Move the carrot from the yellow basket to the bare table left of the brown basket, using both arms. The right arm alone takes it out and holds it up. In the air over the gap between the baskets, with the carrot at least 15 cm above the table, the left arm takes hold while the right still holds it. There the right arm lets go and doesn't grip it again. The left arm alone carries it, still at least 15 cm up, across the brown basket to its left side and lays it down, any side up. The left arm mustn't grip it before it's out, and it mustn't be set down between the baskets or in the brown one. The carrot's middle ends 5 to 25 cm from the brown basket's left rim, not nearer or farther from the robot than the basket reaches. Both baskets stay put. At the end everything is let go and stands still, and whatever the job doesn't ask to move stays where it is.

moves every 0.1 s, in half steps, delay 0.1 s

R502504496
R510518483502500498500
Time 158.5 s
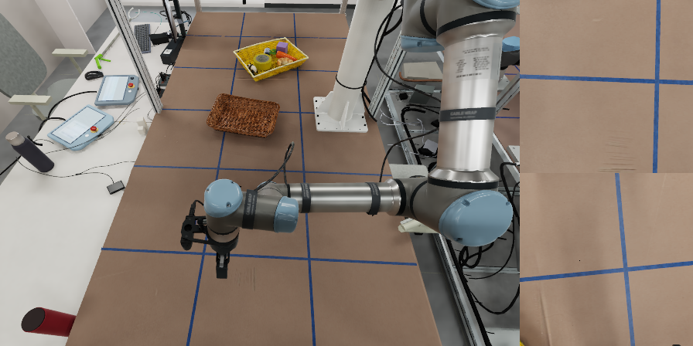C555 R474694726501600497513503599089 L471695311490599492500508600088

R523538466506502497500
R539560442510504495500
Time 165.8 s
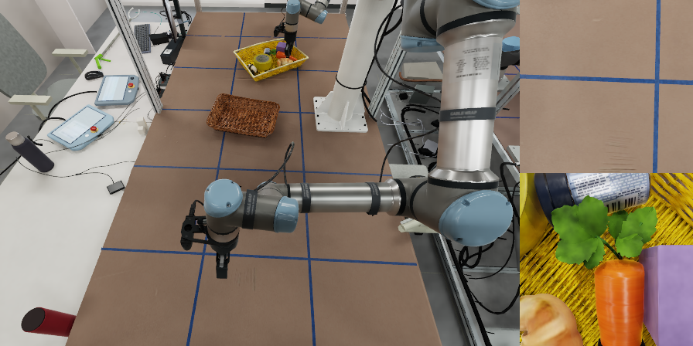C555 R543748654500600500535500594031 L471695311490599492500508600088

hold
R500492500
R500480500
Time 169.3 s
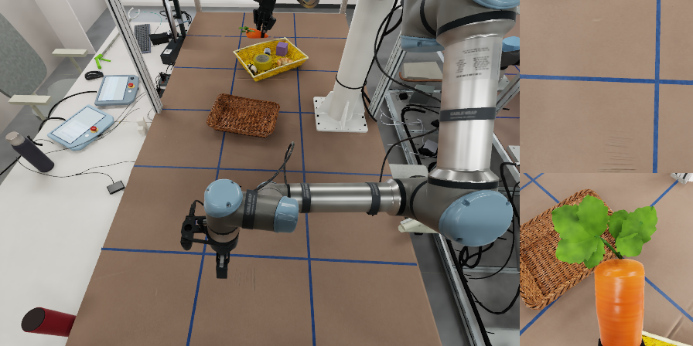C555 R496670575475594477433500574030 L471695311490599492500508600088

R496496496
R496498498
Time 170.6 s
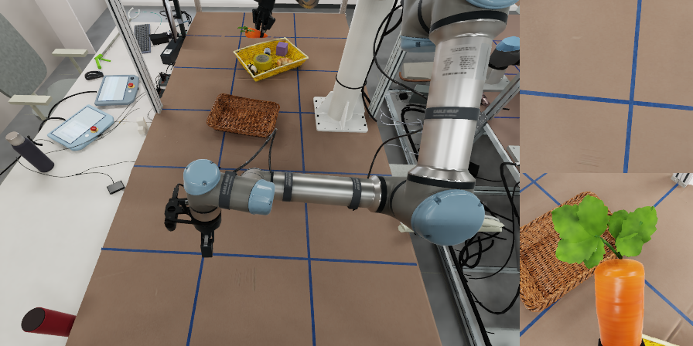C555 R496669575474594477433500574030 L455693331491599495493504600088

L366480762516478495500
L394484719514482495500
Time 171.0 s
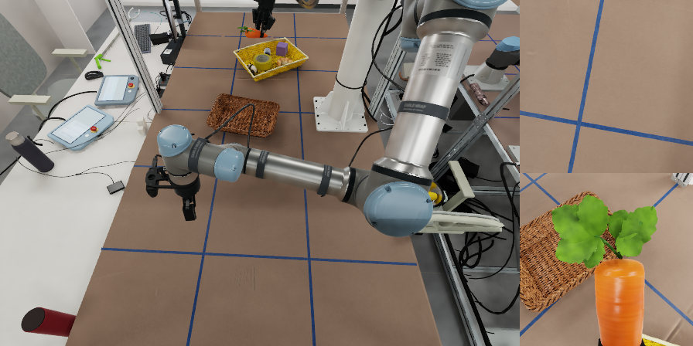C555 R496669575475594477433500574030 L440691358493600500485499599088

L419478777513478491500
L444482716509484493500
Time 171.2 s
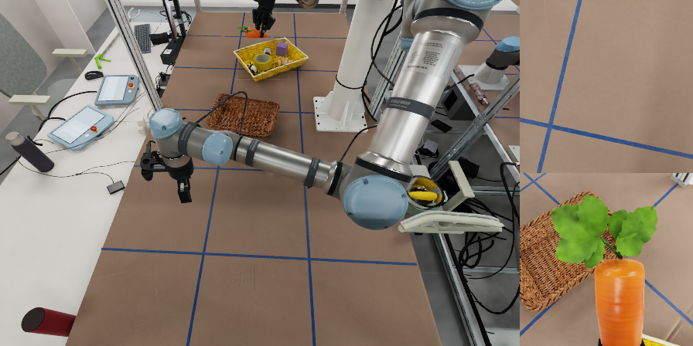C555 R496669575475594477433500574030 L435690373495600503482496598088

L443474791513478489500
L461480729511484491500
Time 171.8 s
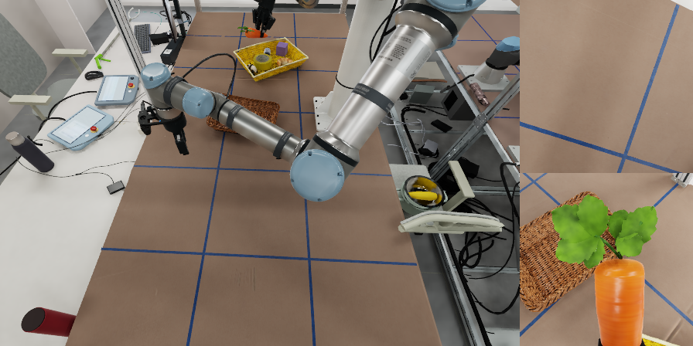C555 R496669575475594477433500574030 L427685420500600510469491595088

L524456819512476483500
L525464747509482487500
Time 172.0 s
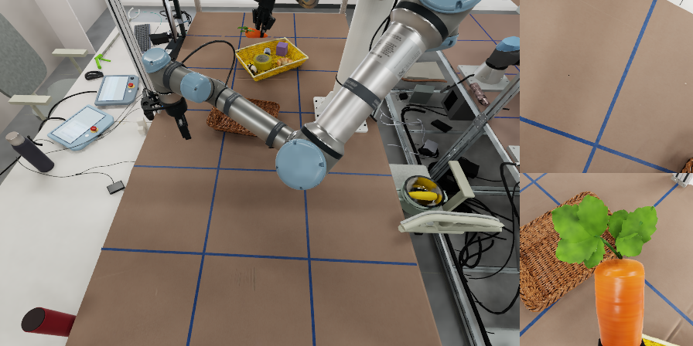C555 R496669575475594477433500574030 L428684433502599512466490593088

L552448817512478481500
L547458743509484485500
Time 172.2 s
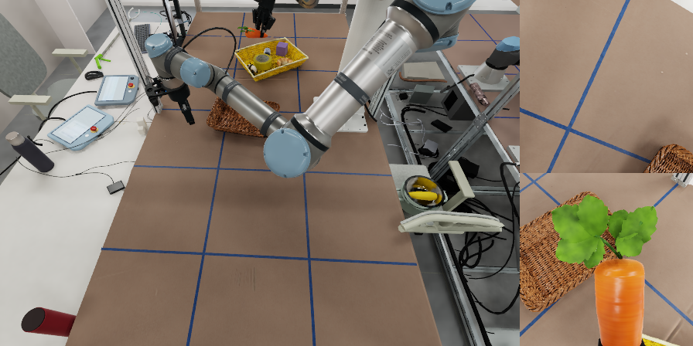C555 R496669575475594477433500574030 L429681454505599515460489591088

L577440806510478479500
L566452733508484483500
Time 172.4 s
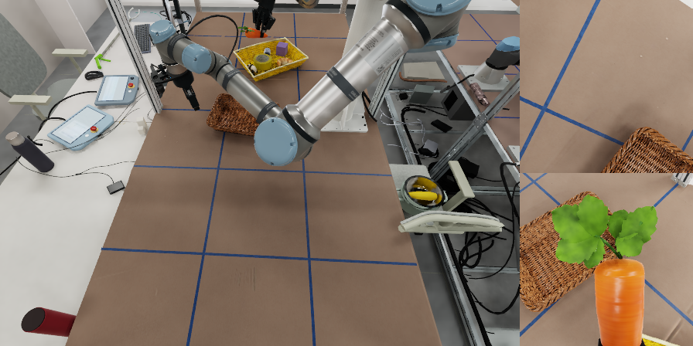C555 R496669575475594477433500574030 L432679466507598516457488590088

L599432788508478479500
L581446719506484483500
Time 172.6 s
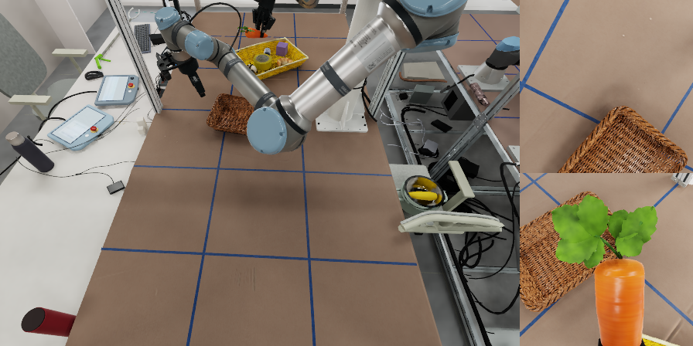C555 R496669575475594477433500574030 L436675482511598519453488588088

L613424765506480477500
L591440700504484484500
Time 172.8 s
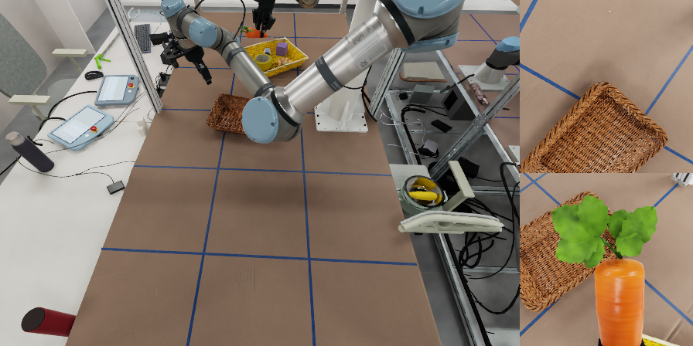C555 R496669575475594477433500574030 L441672497514597521449489585088

L623420738506482477500
L597438678504486484500
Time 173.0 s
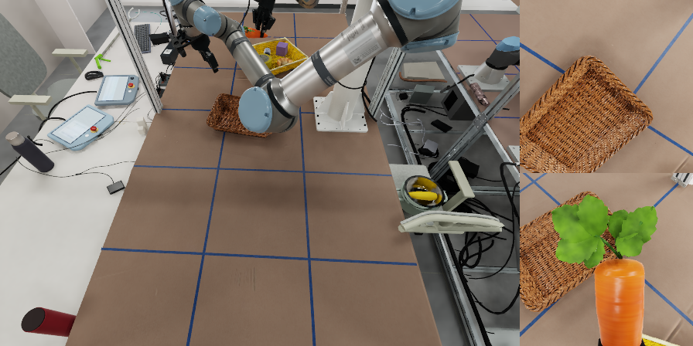C555 R496669575475594477433500574030 L447668511517596522446490583088

L624420707504484480500
L645406719504482478500
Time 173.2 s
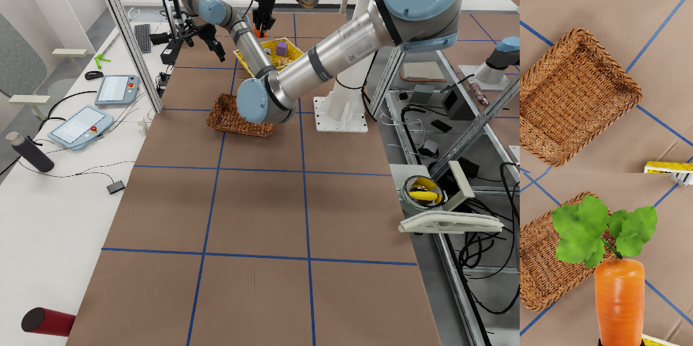C555 R496669575475594477433500574030 L454663523520595524442491581088

L621422676502486482500
L631416675502486480500
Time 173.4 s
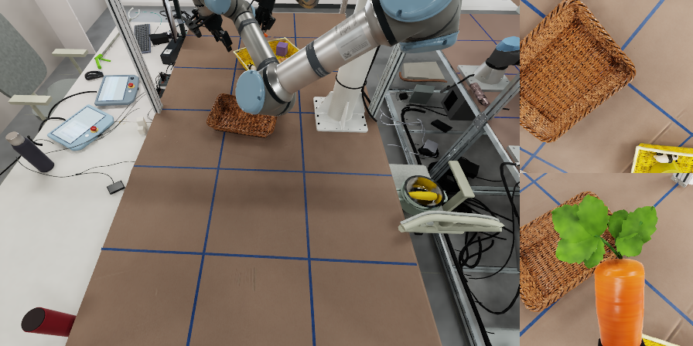C555 R496669575475594477433500574030 L463657539524594526439494579088

L625418657502486480500
L618422640502488482500
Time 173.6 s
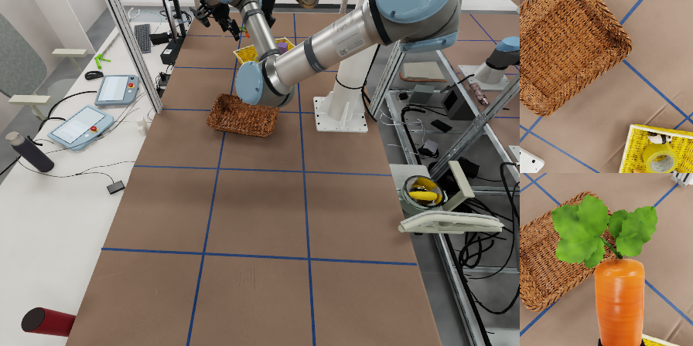C555 R496669575475594477433500574030 L471652548527593527436496577088

L597436611501490486500
L567456574501494490500
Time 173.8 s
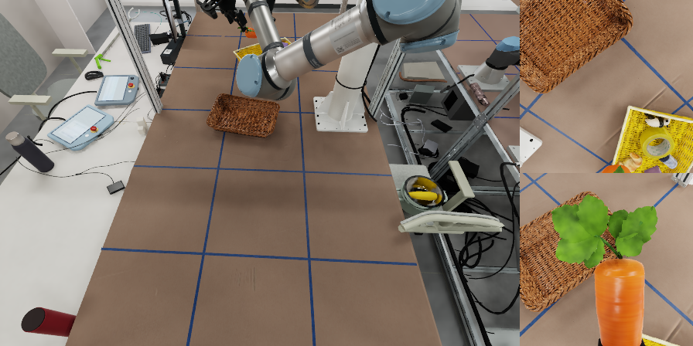C555 R496669575475594477433500574030 L477648557529591528434498575088

L540472544499496494500
L522486524
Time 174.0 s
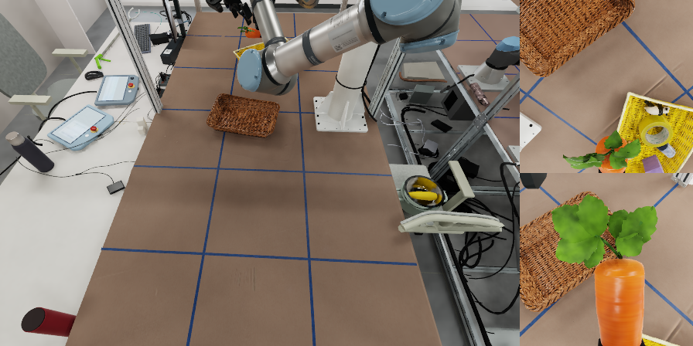C555 R496669575475594477433500574030 L481645561531591528433499574088

L511492513
L507496507
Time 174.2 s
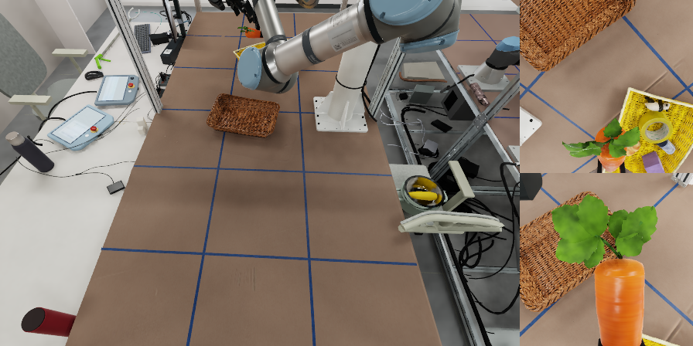C555 R496669575475594477433500574030 L482645562531591528433500574088

L505498506
L504498504
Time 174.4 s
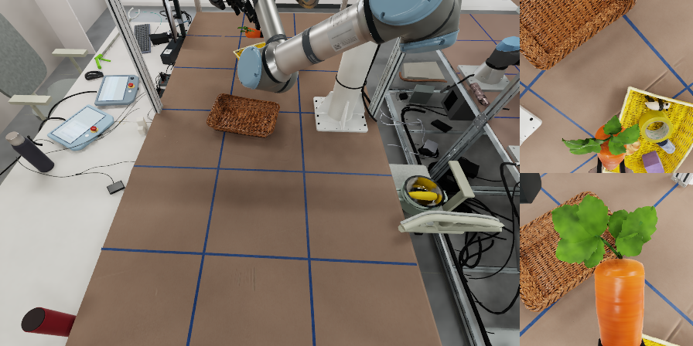C555 R496669575475594477433500574030 L482645562531591528433500574088

hold
hold
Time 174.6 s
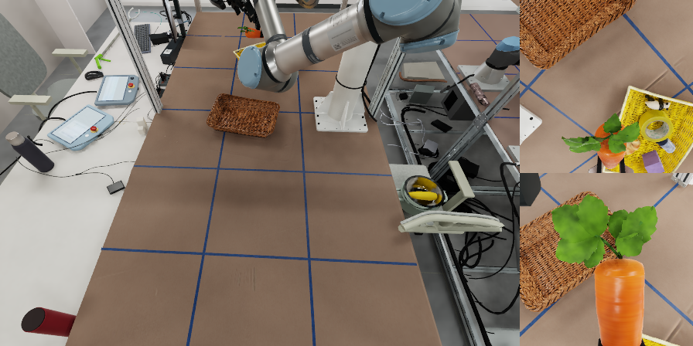C555 R496669575475594477433500574030 L483644562531591528433500574088

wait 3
L502512502
L507522505
L509532509
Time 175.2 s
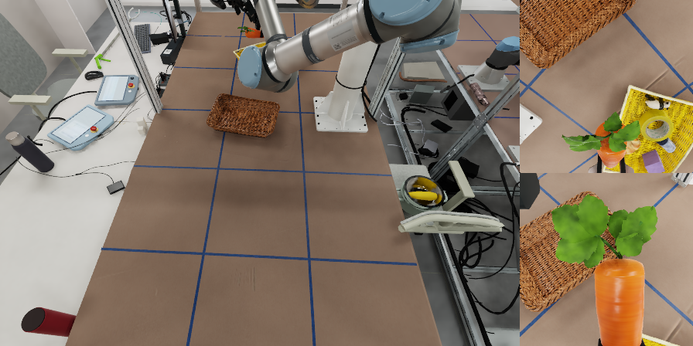C555 R496669575475594477433500574030 L483645563531591528433500574088

L511542509
L511546511
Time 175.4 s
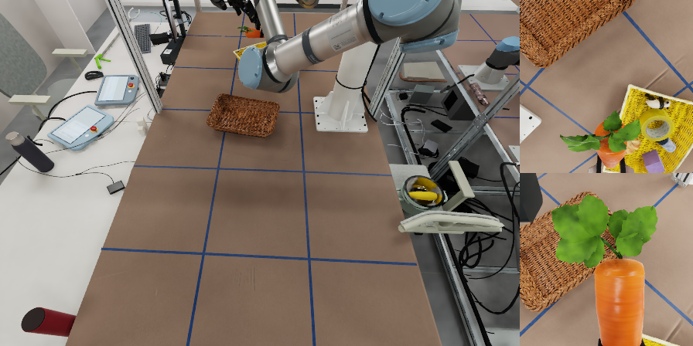C555 R496669575475594477433500574030 L484646563531591528433500574088

L513548511
L513550511
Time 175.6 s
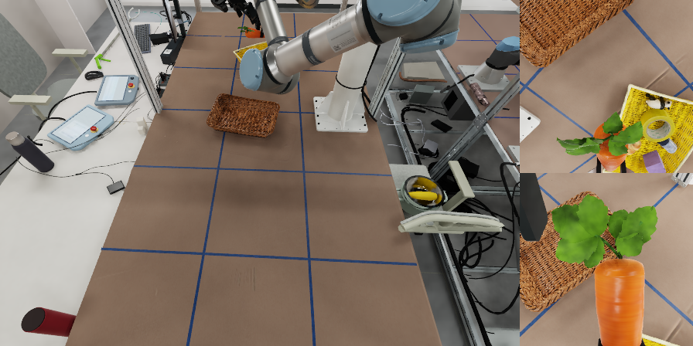C555 R496669575475594477433500574030 L485648564531591528433500574088

L513550511
L513548511
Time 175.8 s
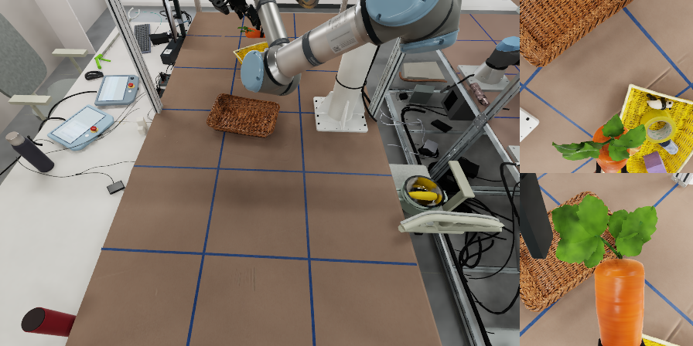C555 R496669575475594477433500574030 L486652565531591528433500574088

L511546509
L511544509
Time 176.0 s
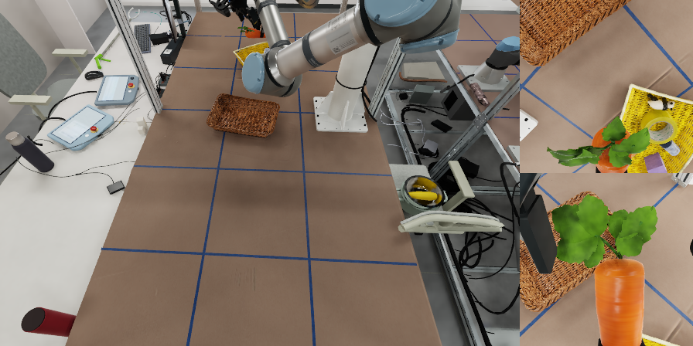C555 R496669575475594477433500574030 L487654566531591528433500574088

L509540507
L509538507
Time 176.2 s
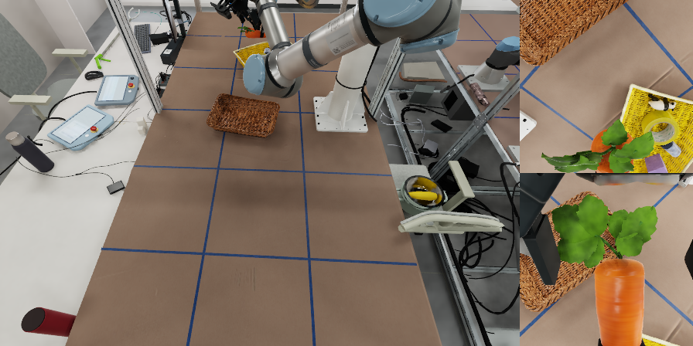C555 R496669575475594477433500574030 L487656567531591528433500574088

L507532505
L504530504500500500484
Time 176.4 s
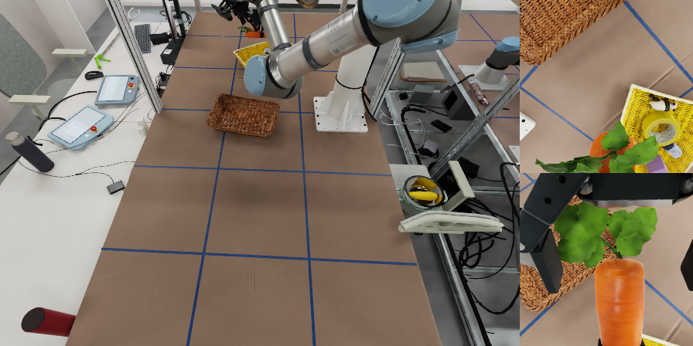C555 R496669575475594477433500574030 L488658567531591528433500574088

L504528504500500500484
L504526504500500500484
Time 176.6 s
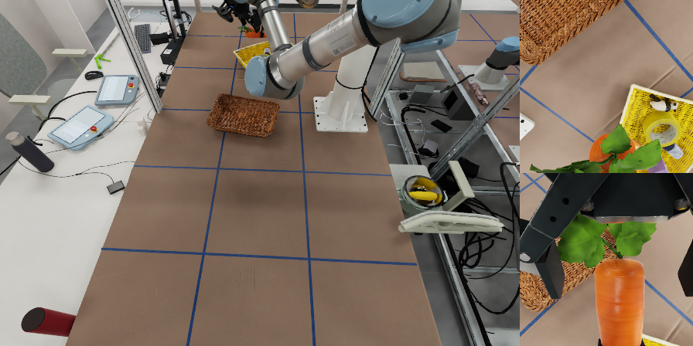C555 R496669575475594477433500574030 L488660568531591529433500574088

L504524504
L504524502
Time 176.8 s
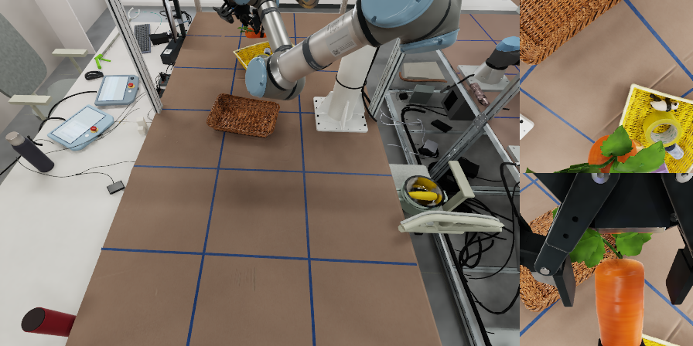C555 R496669575475594477433500574030 L489661568531591529433500574072

L502522502
L502520502
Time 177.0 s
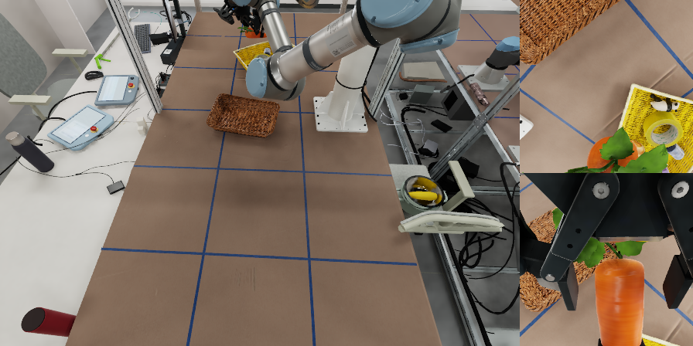C555 R496669575475594477433500574030 L489662568531591529433500574072

L502518500
L502518500
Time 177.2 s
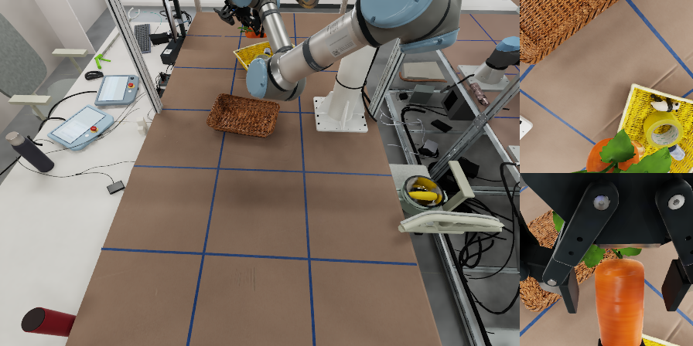C555 R496669575475594477433500574030 L489663569531591529433500574072

L502516500
L500516500
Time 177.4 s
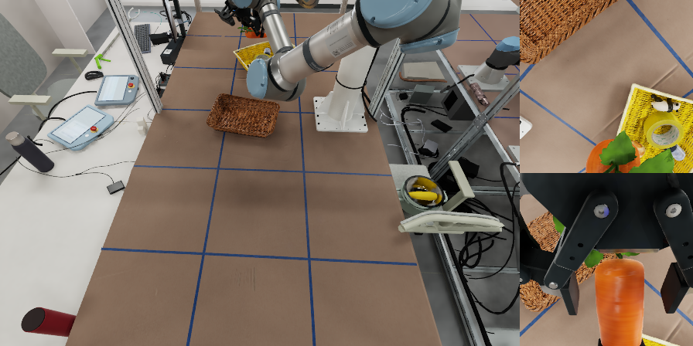C555 R496669575475594477433500574030 L490663569531591529433500574072

L500516500
L500516498
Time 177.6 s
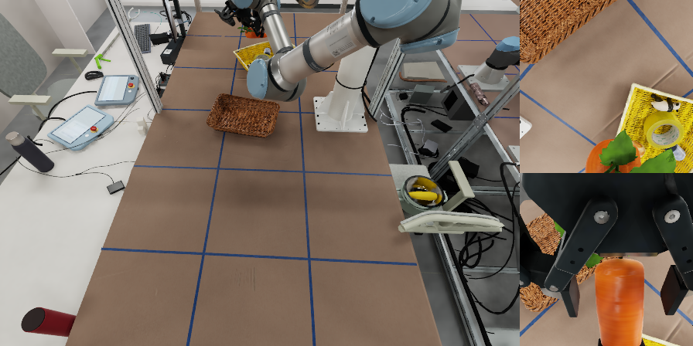C555 R496669575475594477433500574030 L490664569531591529433500574072

L500516498
L500514498
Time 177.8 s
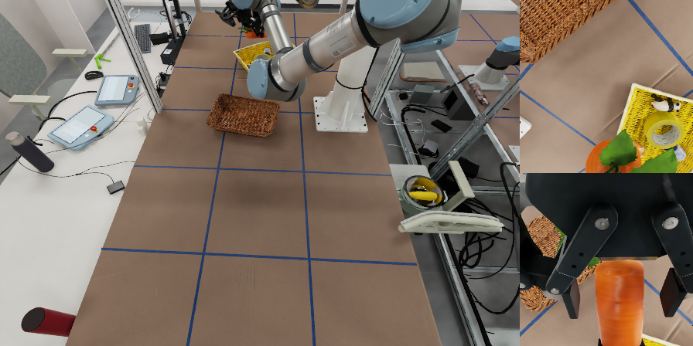C555 R496669575475594477433500574030 L490664569531591529433500574072

L500514498
L500514498
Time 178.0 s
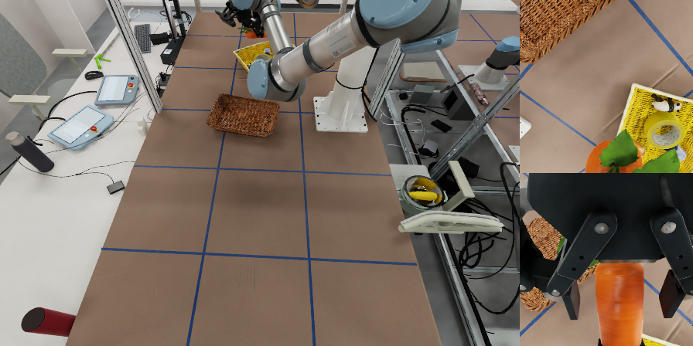C555 R496669575475594477433500574030 L490665569531591529433500574072

L498514498
L498514498
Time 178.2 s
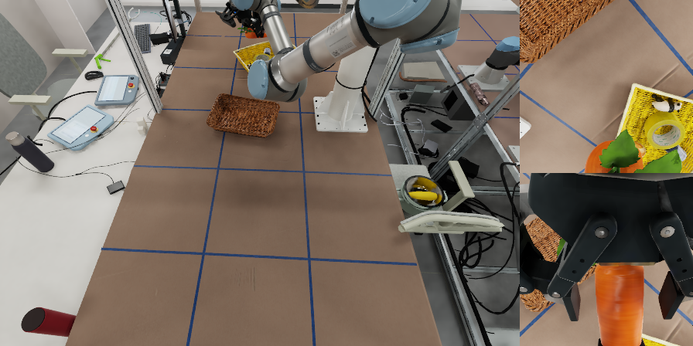C555 R496669575475594477433500574030 L491665570531591529433500574072

L498514498
L498512498498498500460
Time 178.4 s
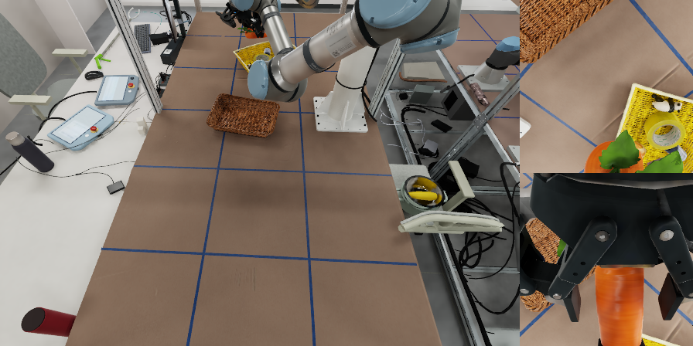C555 R496669575475594477433500574030 L491665570531591529433500574072

L498512496498498500460
L498510496500500500460
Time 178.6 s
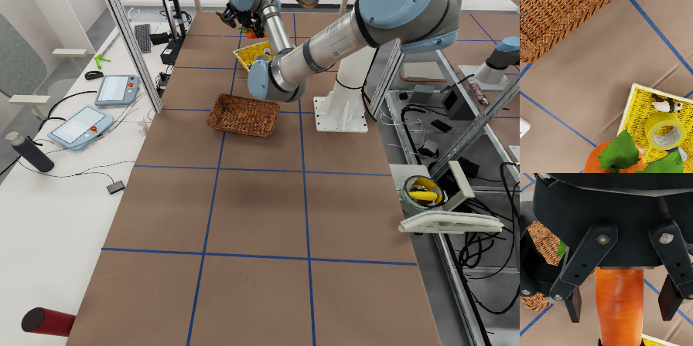C555 R496669575475594477433500574030 L491666570531591529433500574072

L498508496
L498508496500500500460
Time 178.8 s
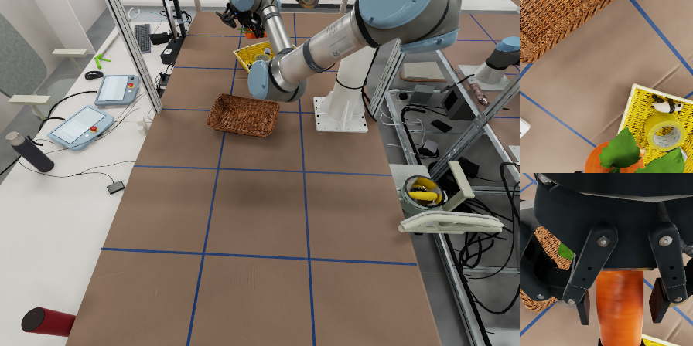C555 R496669575475594477433500574030 L491666570531591529433500574042

L498506498500500500460
L498504498500500500464
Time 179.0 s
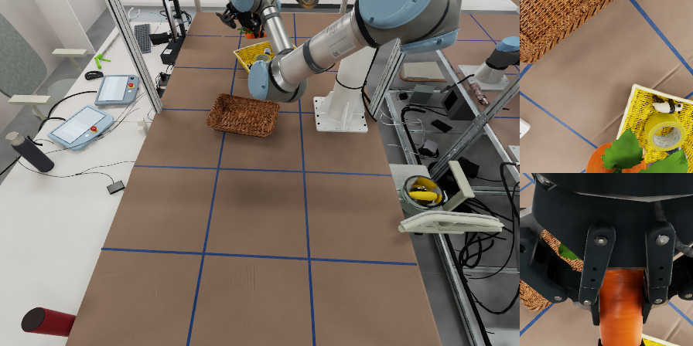C555 R496669575474594478433500574030 L491666570531591529433500574036

L498504498500500500465
L500504498498500500465
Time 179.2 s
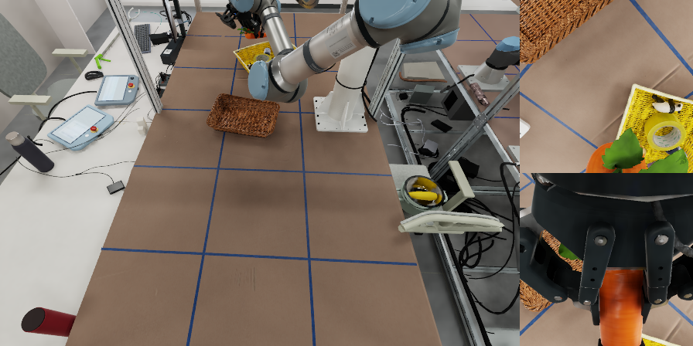C555 R496670575474594478433500574030 L491666570531591529433500574035

L500504498
R502496498498498500532 L500504498
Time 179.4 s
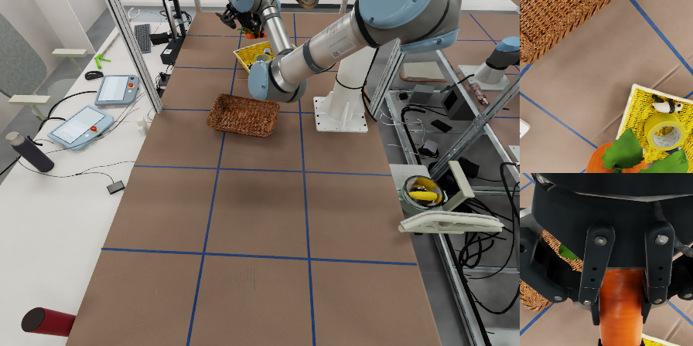C555 R496670575474594478433500574030 L491667570531591529433499574035

R502496498498498500532 L500504498
R502494500498498500532 L498504498
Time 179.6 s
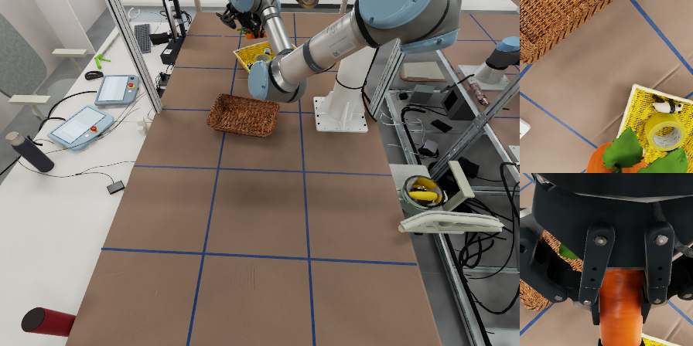C555 R496670575475594478433500574030 L491667570531591529433500574035

R502494500498500500532
R505482506500500500524
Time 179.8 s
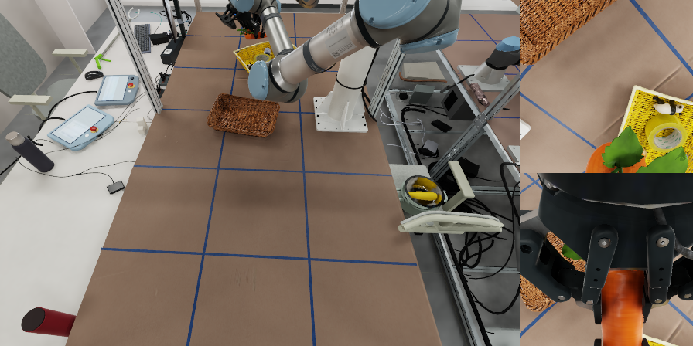C555 R496669574475594477433500574052 L490667569531591528433500574035

R509468511500500500509
R516442519
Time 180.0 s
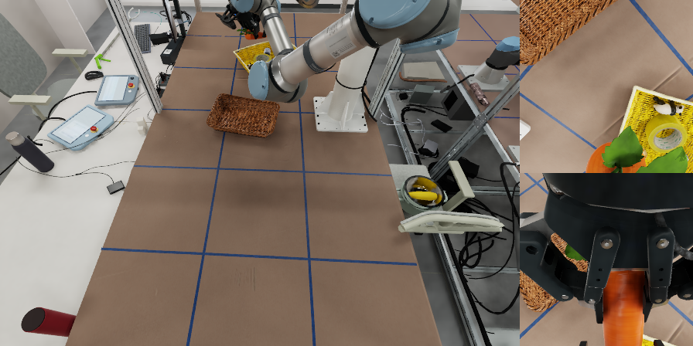C555 R496668575475594476433500574062 L490667569531591528433500574035

R522416522
R524408524
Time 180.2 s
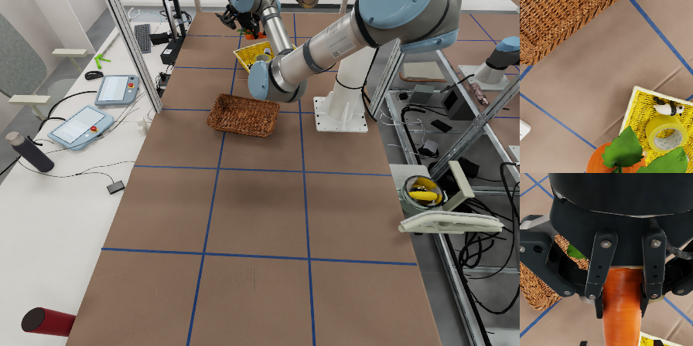C555 R497666575475594476433500574062 L490667569531591528433500574035

R524408524
R518432518
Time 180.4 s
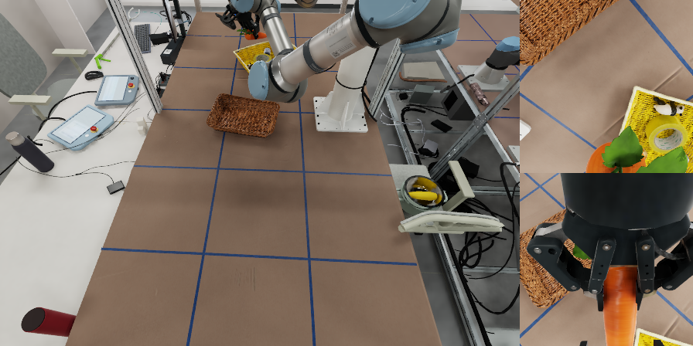C555 R499659577475594476432500574062 L490667569531591528433500574035

R511454515
R507474509
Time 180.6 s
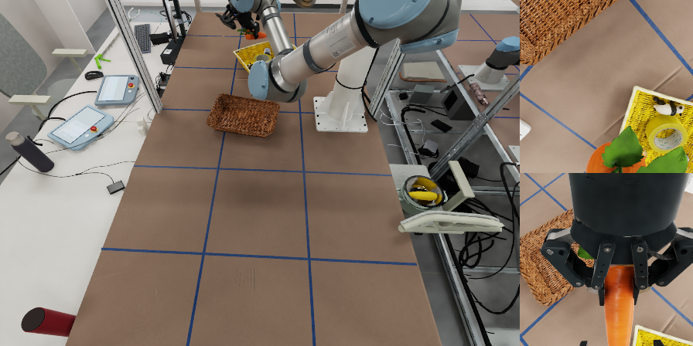C555 R500654578475594476432500574062 L490667569531591528433500574035

R503486506
R500494504
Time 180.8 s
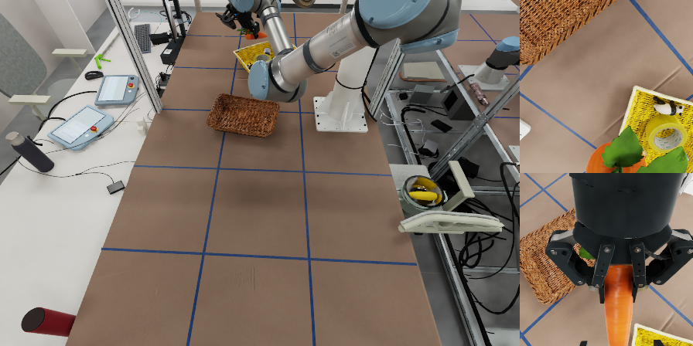C555 R500653578475594476432500574062 L490667569531591528433500574035

R500496502
hold
